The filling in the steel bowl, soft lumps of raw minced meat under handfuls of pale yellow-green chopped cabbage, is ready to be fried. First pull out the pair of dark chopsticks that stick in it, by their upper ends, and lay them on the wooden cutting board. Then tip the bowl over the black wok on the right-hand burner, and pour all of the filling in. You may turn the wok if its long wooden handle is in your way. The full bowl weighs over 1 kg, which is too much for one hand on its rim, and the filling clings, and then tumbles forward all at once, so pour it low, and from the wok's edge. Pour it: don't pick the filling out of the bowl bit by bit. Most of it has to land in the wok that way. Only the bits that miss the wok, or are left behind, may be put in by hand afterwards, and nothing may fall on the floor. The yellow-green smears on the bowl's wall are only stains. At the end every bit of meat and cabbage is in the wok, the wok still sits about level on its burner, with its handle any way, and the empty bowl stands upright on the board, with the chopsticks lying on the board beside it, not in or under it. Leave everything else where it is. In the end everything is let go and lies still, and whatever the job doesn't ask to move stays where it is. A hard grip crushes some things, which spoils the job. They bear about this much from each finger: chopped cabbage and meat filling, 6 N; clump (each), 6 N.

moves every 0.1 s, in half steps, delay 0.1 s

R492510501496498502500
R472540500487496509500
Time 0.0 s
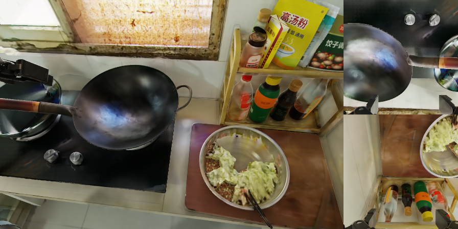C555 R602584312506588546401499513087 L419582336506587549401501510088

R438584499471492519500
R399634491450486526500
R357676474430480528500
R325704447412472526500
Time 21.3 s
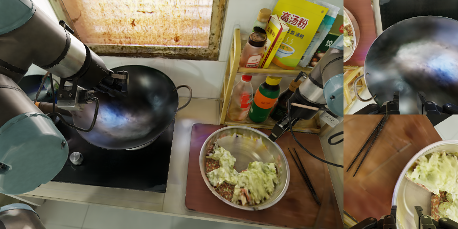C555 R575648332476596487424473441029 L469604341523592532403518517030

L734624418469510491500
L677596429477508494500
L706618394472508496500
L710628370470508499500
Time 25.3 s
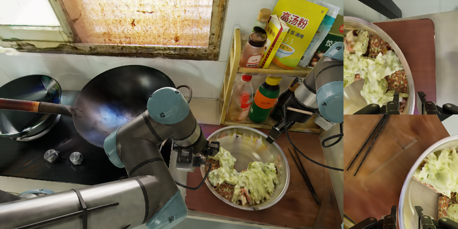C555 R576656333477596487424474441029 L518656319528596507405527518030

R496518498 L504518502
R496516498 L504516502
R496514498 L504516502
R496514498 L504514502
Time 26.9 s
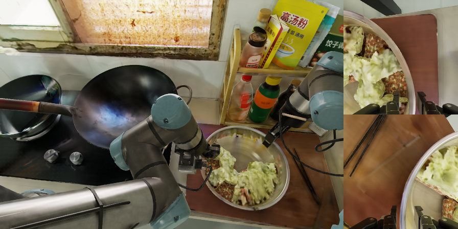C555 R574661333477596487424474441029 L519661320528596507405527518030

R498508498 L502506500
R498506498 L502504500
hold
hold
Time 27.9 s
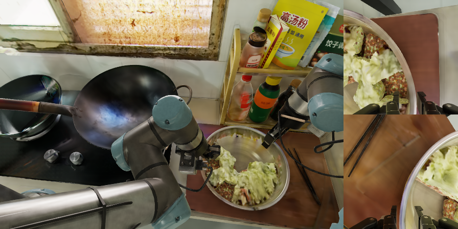C555 R574663333477596487424474441029 L519662320528596507405527518029

hold
R500498502500500500481 L500500500500500500486
R500498502500500500492 L500500500500500500492
R500498502500500500492 L500500500500500500492
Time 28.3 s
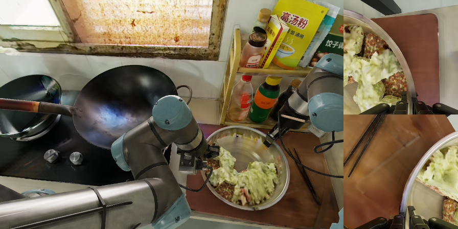C555 R574663333477596487424473441007 L519662320528596507405527518008

R500500502500500500492 L500500500500500500492
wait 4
R496486500500498500492 L498486496500498500492
R492472501500496500492 L495472490500496500492
R488446499 L491446489
R486424499500494500492 L487424491500494500492
R480396500 L482394496
R476376500502498500492 L476374500
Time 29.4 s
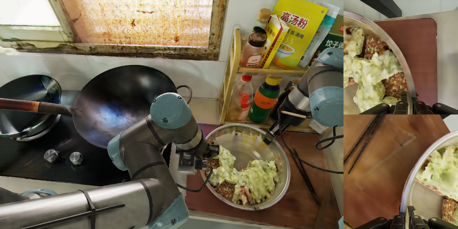C555 R572656333476596486425473440007 L518656318528596507405526516008

R470360501502504502492 L465356515502504500492
R464348501504512502492 L456346526504510500492
R458346502506518501492 L449340541506518501492
R452344502508522503492 L442338549508522501492
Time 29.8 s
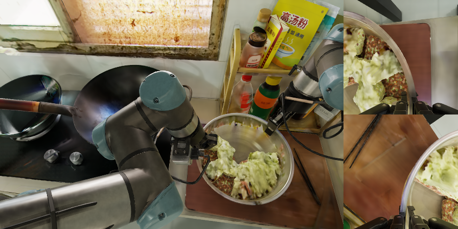C555 R569639334476596488424473441007 L514640320527596507405526519008

R446346505510524503492 L439340555510526503492
R442348505510526503492 L435342562510528503492
R436354507512528503492 L429346566512530503492
R432356508512530503492 L428348570514530501492
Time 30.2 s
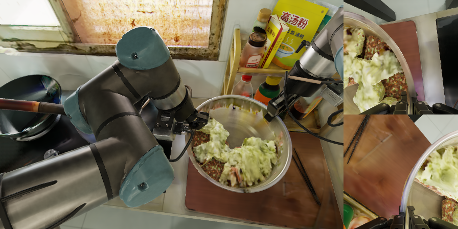C555 R563623334474596494419474447007 L507624326527596508407524528008

R446392507510524503492 L443384555510524501492
R441398509512524503492 L439390559512524501492
R433402512514526503492 L431394566514526501492
R445426511510520503492 L444416553512520501492
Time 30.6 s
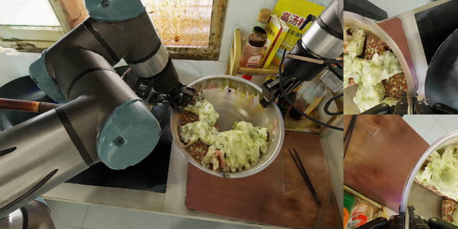C555 R556609336472596501414476456007 L500609334527596509411521540008

R458446508508514501492 L459438540508514499492
R476468504504508502492 L476462522506508499492
R488484501 L489478511
R494492499 L495488506
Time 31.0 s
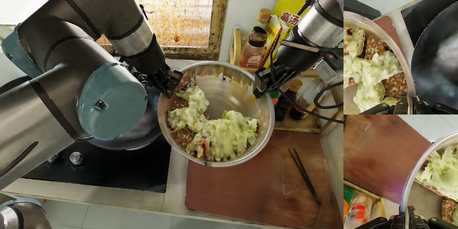C555 R551602337472596507411477461007 L494601339527596511414519547008

R498494498 L498492502
R498496498 L498494502
L500494500
hold
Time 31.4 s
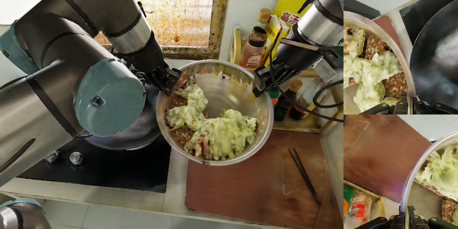C555 R550601337472596507411477461007 L494600340527596512414519547008

hold
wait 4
R492498505502502500492 L493498509500502500492
R485494509504504500492 L485494515502504500492
R477490512506506499492 L478490524504506500492
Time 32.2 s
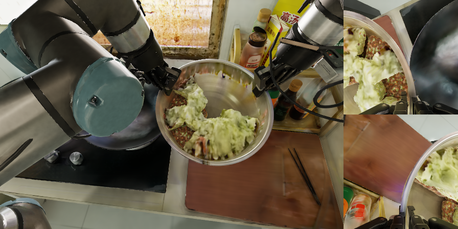C555 R550600337472596508411477461007 L493599340527595512414519547009

R471488515506508499492 L472488528506508499492
R467488517508508501492 L471486533506508501492
R465488517508510501492 L469486533506508501492
R465486517508510501492 L469486535508508501492
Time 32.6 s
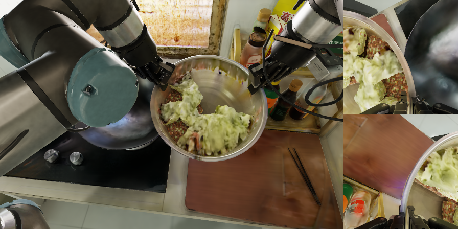C555 R546599339472595511410478463007 L490597343528595514415517550009

R465486517508508501492 L469486533506508501492
R466488519508508501493 L469488535508508501492
R466488521508508501493 L469490535508508501492
R466490523508506501493 L469490537508508501492
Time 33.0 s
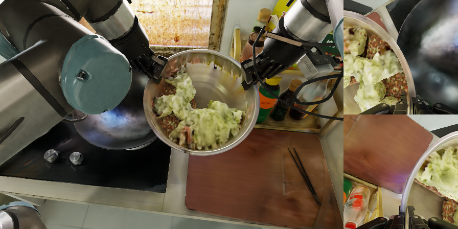C555 R543598341472595515408479466007 L487595347528595516417516553009

R466490525508506501493 L469490539508508499492
R466492525508506501493 L469492539508508499492
R466492527508506499493 L469492539508506499492
R466492527508508499492 L469492539508506499492
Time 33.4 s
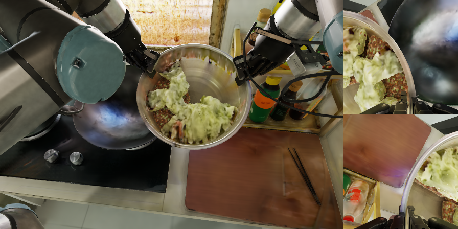C555 R539596343472594519408480467007 L483594351528594518419514556009

R468492527508508499492 L471490539508506501492
R468492529508506499492 L471490539508506501492
R468492529508506501492 L471490539508506501492
R468492529510506501492 L471492539508506499492
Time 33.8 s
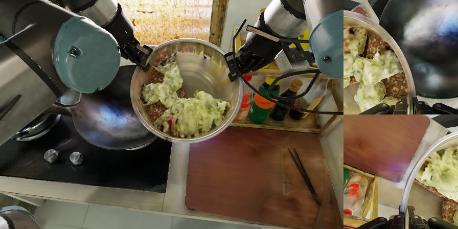C555 R535595346473594523407481469007 L479592356529593521420512559009

R467492531510506501492 L469492541508506499492
R467492531510506499492 L469492541508506499492
R467494531510506499492 L469494541508506499492
R467494531508506499492 L469494541510506499492
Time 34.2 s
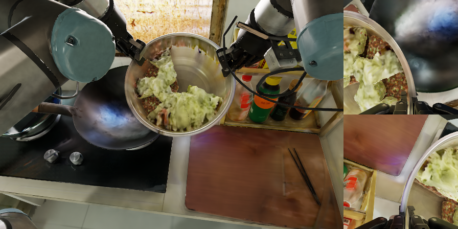C555 R531594350474593527406482471007 L475591360529593524421509561009

R469494531508506499492 L471492539510506499492
R469494531510506499492 L471492539510506499492
R469494531510506499492 L471492539510506499492
R469494531510506499492 L471492541510506499492
